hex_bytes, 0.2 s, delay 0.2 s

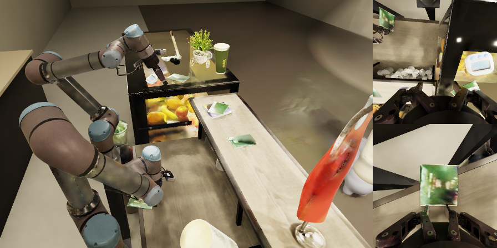R -138 1008 785, 1 100 0, 15 0 99, 50. L -112 595 1243, 45 88 13, -28 1 96, 88. Camera 1019, 0 58 82, 100 -1 0

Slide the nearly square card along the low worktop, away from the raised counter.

8008008008008008006F0800800800800800800000
